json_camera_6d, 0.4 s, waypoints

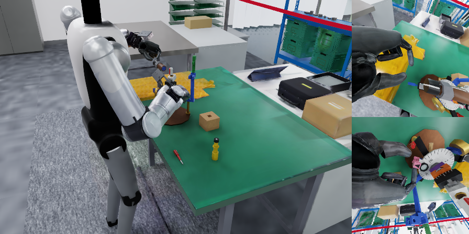R -25 -96 1375, -32 45 83, 71 -47 52, 28, tips 70 132 66, 40 132 142, 26 99 68, 2 107 72, -20 113 68. L -118 -326 1575, 31 93 -20, -95 29 -14, 22, tips 49 -126 85, 7 -126 145, -8 -97 68, -29 -99 69, -49 -97 67. Camera 768, 0 -86 -51
{"right": {"position": [-0.025, -0.096, 1.375], "rotation": [-0.633, -0.755, 0.169, 0.707, -0.475, 0.525], "gripper": 0.028, "thumb": [0.070, 0.132, 0.066], "index": [0.040, 0.132, 0.142], "middle": [0.026, 0.099, 0.068], "ring": [0.002, 0.107, 0.072], "little": [-0.020, 0.113, 0.068]}, "left": {"position": [-0.118, -0.326, 1.575], "rotation": [0.071, -0.234, -0.970, -0.948, 0.286, -0.138], "gripper": 0.022, "thumb": [0.049, -0.126, 0.085], "index": [0.007, -0.126, 0.145], "middle": [-0.008, -0.097, 0.068], "ring": [-0.029, -0.099, 0.069], "little": [-0.049, -0.097, 0.067]}}

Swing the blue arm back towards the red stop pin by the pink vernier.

{"right": {"position": [-0.047, -0.095, 1.375], "rotation": [-0.633, -0.756, 0.170, 0.707, -0.474, 0.526], "gripper": 0.032, "thumb": [0.070, 0.133, 0.066], "index": [0.040, 0.132, 0.142], "middle": [0.026, 0.099, 0.068], "ring": [0.002, 0.107, 0.071], "little": [-0.020, 0.113, 0.068]}, "left": {"position": [-0.118, -0.327, 1.575], "rotation": [0.071, -0.233, -0.970, -0.948, 0.286, -0.139], "gripper": 0.025, "thumb": [0.048, -0.126, 0.085], "index": [0.007, -0.126, 0.144], "middle": [-0.008, -0.097, 0.068], "ring": [-0.029, -0.099, 0.069], "little": [-0.049, -0.097, 0.067]}}
